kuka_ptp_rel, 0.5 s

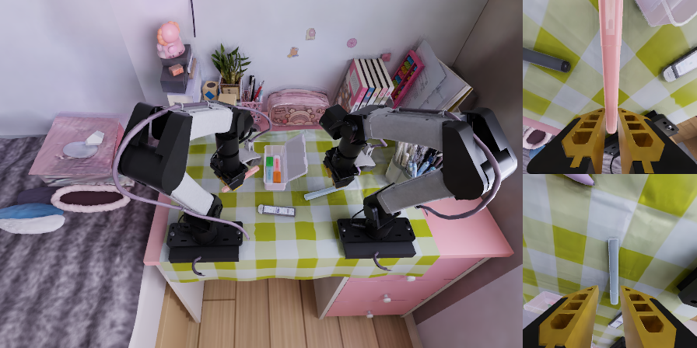R joints 30 64 34 -54 0 103, 151 -139 60, 9 6 -99, -95 -29 -11, 26. L joints -25 70 38 -62 1 23, 138 165 61, -7 3 -100, -74 -67 3, 12. Camera -382 90 743, 63 -2 -77, -3 -100 0

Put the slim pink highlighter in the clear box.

R: GRIP(25.4)
L: PTP_REL {A1 -6.09, A2 11.03, A3 13.56, A4 -4.39, A5 3.31, A6 -24.52}
L: GRIP(0.0)
